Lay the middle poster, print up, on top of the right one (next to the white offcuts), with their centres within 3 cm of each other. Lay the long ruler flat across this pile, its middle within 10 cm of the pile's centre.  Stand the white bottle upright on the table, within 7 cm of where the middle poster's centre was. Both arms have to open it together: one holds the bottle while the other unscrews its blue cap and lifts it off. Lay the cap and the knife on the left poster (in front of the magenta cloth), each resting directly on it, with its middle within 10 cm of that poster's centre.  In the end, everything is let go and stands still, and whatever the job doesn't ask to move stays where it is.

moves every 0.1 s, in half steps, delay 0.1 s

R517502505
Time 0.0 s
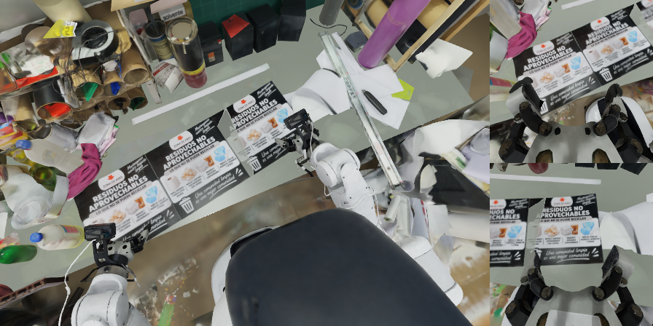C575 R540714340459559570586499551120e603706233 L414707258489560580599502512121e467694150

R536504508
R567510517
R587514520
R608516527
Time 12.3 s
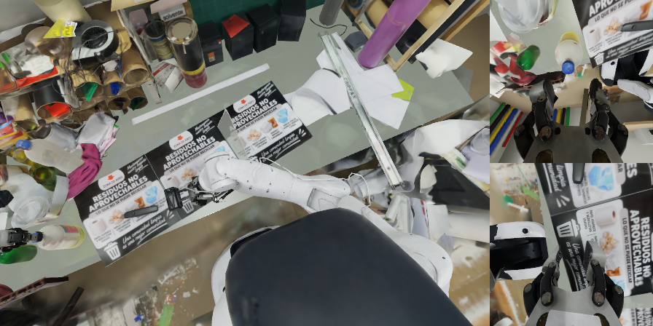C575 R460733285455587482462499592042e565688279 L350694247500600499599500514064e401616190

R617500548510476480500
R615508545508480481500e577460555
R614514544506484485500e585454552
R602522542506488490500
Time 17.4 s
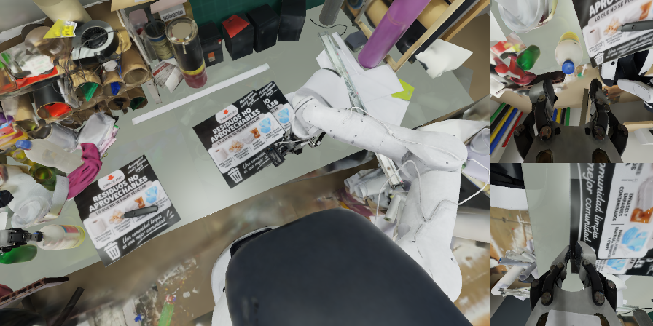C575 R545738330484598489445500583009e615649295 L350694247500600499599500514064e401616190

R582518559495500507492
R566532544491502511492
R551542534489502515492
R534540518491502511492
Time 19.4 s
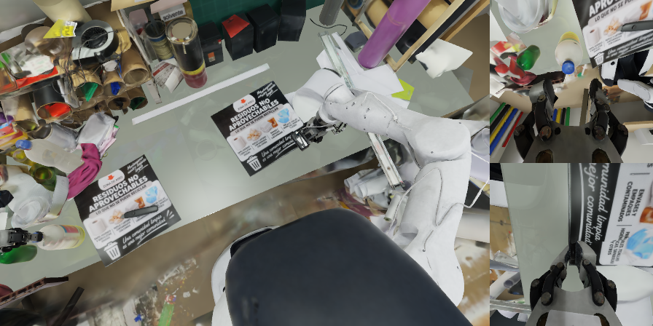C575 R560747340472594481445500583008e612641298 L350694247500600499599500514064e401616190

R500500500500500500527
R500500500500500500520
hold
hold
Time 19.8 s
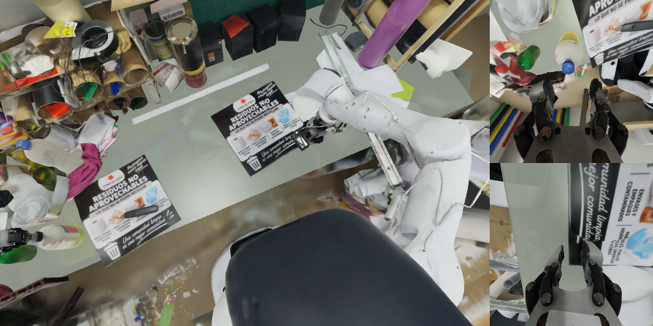C575 R560747340472594481445500583034e612641298 L350694247500600499599500514064e401616190

hold
hold
R502482501
R506462502
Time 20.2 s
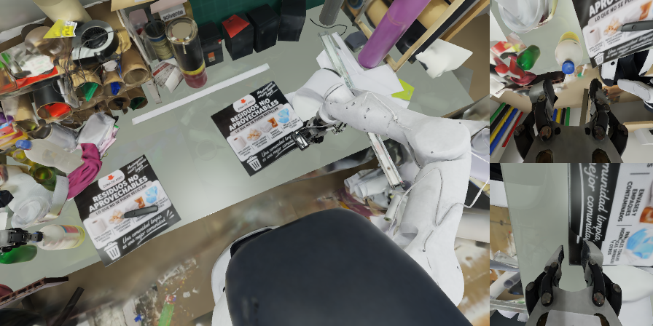C575 R560746340472594481445500583034e613639297 L350694247500600499599500514064e401616190

R520438510500508500500
R531424515501516498500e517432490
R554446526500536494507
R572474536500552489507
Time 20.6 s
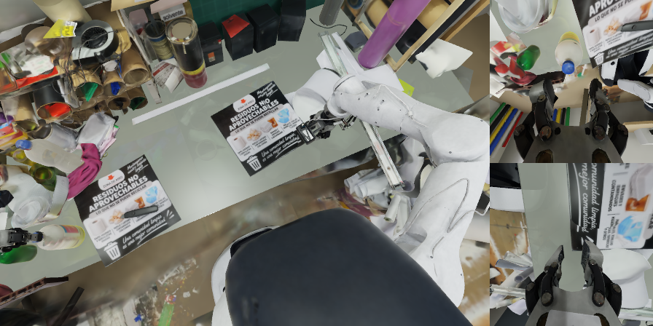C575 R566733344470594485458501591036e617632295 L350694247500600499599500514063e401616190

R580498533497558490510
R574502530497558492507
R576504531497558490509e513486490
R578504532497558490506e509488493
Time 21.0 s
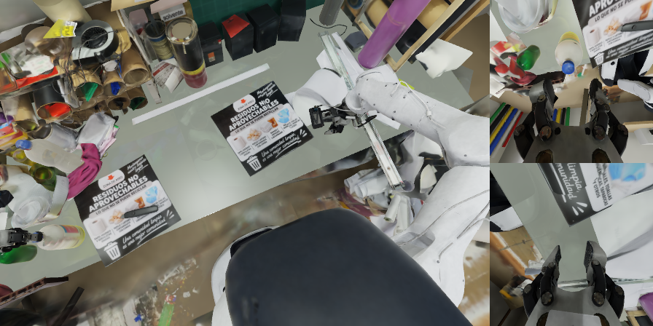C575 R581733350472596495501505600048e622629292 L350694247500600499599500514063e401616190

R580504533496558488509
R578504532496558490506
R576504531497558490509
R578504530497558490506
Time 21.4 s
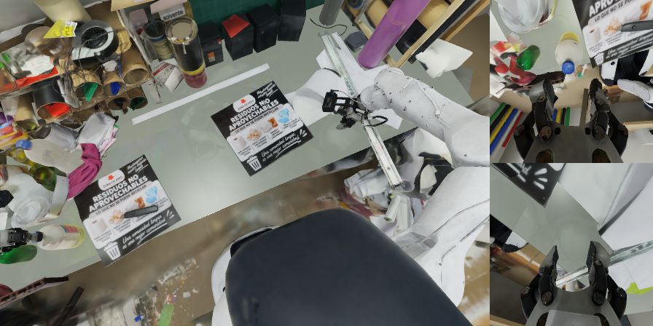C575 R596734357479598504543506590058e623628292 L350694247500600499599500514063e401616190

R575504529497558490509
R577506529496558490506e507524499
R576510525495556491509e504530502
R570508529497558492506
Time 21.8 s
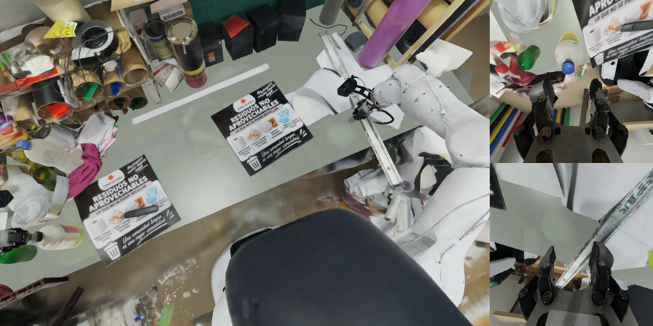C575 R611734364488599509577504563069e623631292 L350694247500600499599500514063e401616190

R562508523497550492507
R552506521499540493500
R539506511498530495500
R527504509497520497500
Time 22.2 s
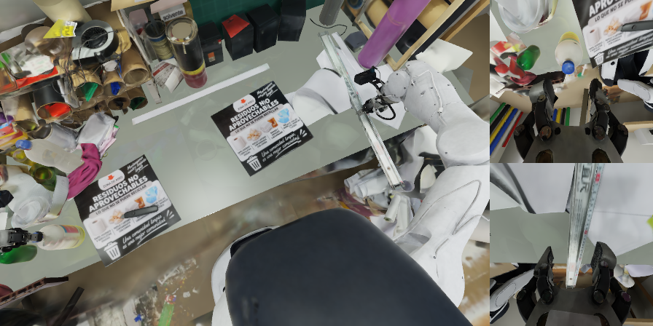C575 R623735369496599511593500536076e621634293 L350694247500600499599500514063e401616190

R512504503498510499500
R504504500
R499504497
R499504497
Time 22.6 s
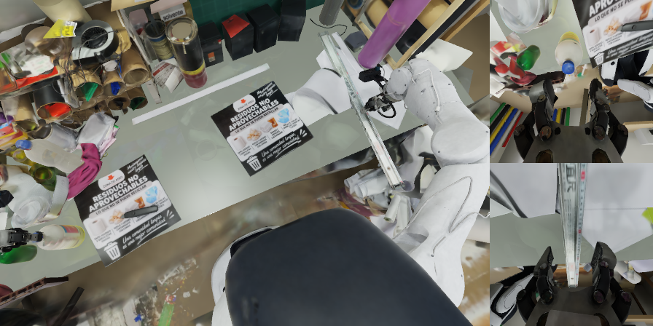C575 R624735369497599510595500532076e620636294 L350694247500600499599500514063e401616190

R499502497
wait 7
R499514497
R498530499
R498540499
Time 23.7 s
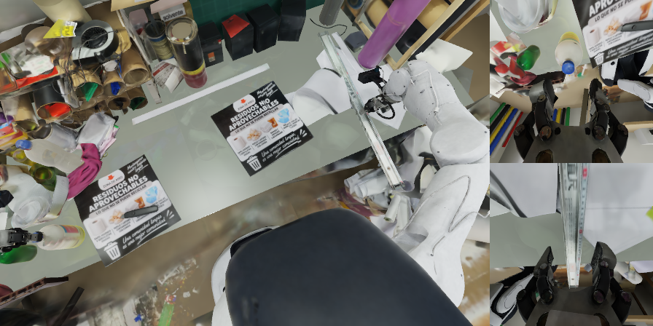C575 R624738369496599510595500532076e620637294 L350694247500600499599500514063e401616190

R497544501
R498536499
R500528500
R499520502
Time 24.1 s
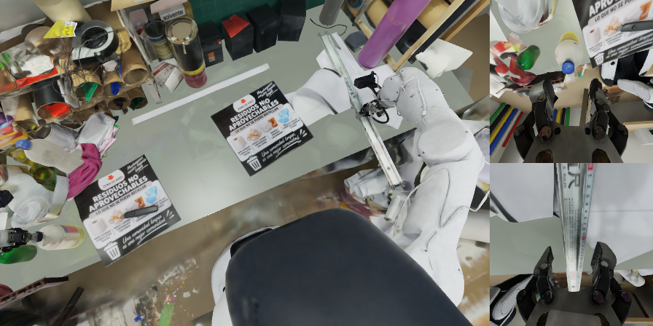C575 R623746368497599510595500532076e617642296 L350694247500600499599500514063e401616190

R499520502
R498512504500500500460
R498504504500502500460
R498498504500500500460
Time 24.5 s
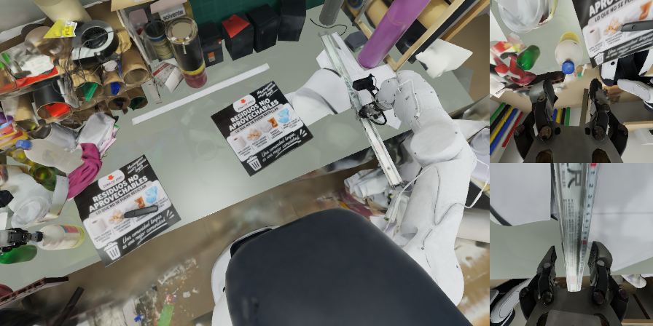C575 R623748369496599510595500531044e615644296 L350694247500600499599500514063e401616190

R501498503501500498460
R501498503501500498468
R499498502500500500468
R499498502502500501468
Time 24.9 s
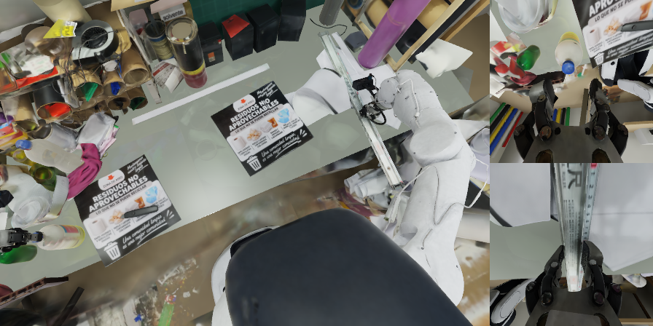C575 R623748369497600509595500531033e616644296 L350694247500600499599500514063e401616190

R505494498
R511490494
R523492486500498500490
R528494479500496500490
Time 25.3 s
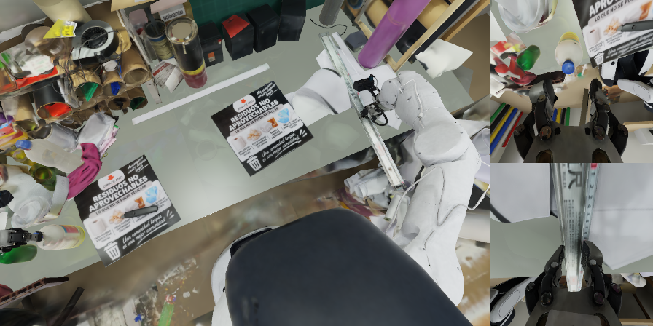C575 R625747367497599510595500532033e619642294 L350694247500600499599500514063e401616190

R537496468500494500490
R542498461502494501490
R544498455502494501490e558488459
R543496453499494502490e558492454
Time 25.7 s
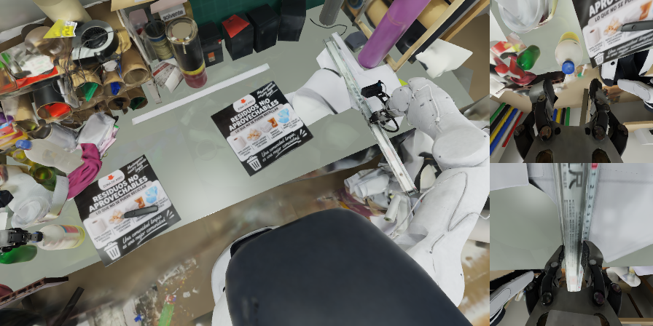C575 R634748359498600509593499537033e627639289 L350694247500600499599500514063e401616190

R531496456
R526496459501496503490
R519496469
R514498477
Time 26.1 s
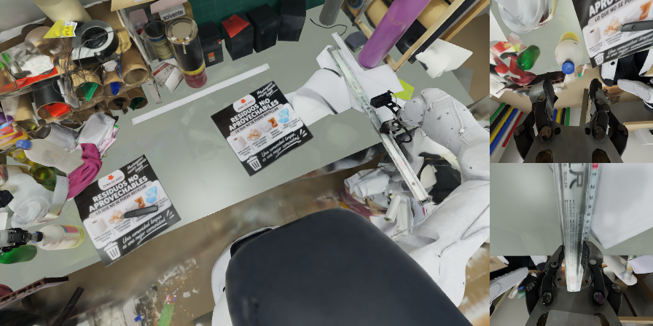C575 R641747350496600508592500540033e635638282 L350694247500600499599500514063e401616190

R504498491502498501540
R498498499502500501540
R497498503502500501534
R497500501500500500514
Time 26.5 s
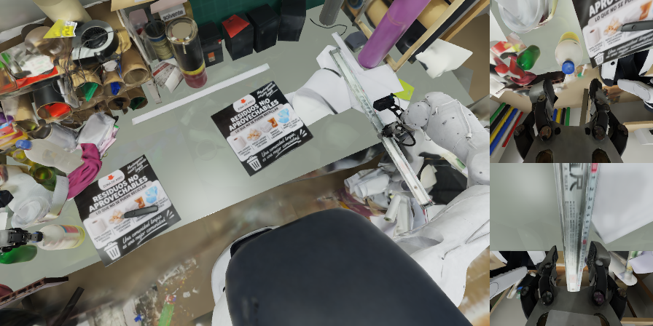C575 R642747349496600509592500540069e637638280 L350694247500600499599500514063e401616190

R500500500
hold
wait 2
R494494515
R487490531496500498500
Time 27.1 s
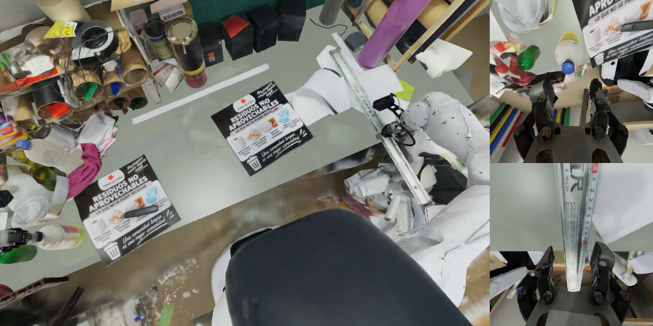C575 R641747349496599509592500540071e635638282 L350694247500600499599500514063e401616190

R478484549493500497505
R474482558492498494505
R480486550493498495505
R487490536
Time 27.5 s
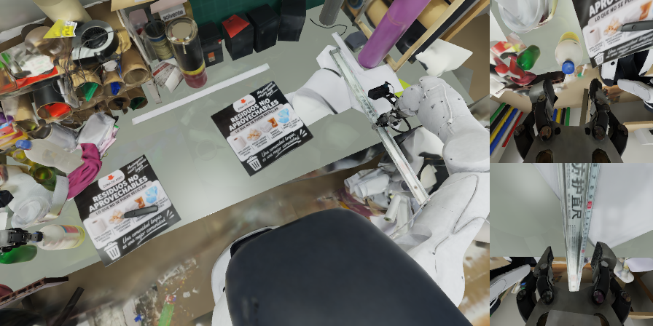C575 R636743360497600504591501541077e626639290 L350694247500600499599500514063e401616190

R498498516
R500500504
hold
hold
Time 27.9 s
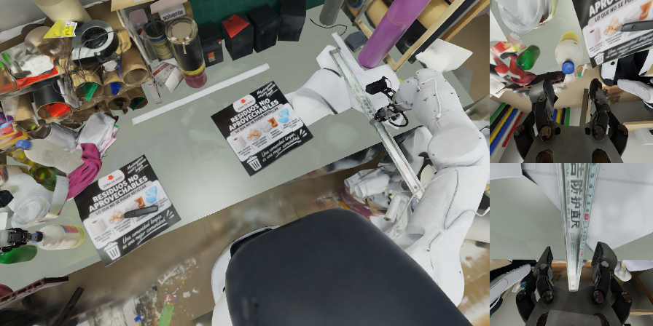C575 R636743362498600503591500540078e622642292 L350694247500600499599500514063e401617191

hold
L497516501
L494534504
R502512501 L493542501
R504526502500502500500 L493542501
R504530502 L496536500
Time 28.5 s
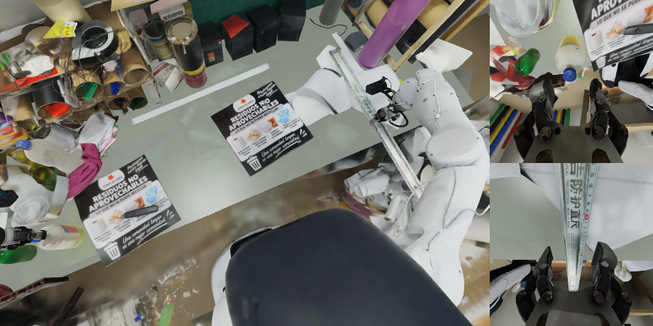C575 R636745362498600503592500540078e621643293 L349700249500600500599500514063e401618193

R503528499 L499532497
R502516501501500498460 L502518496500500500460
R500506500498500499460 L502508496500500500460
R499500502500500500460 L501502498500500500460
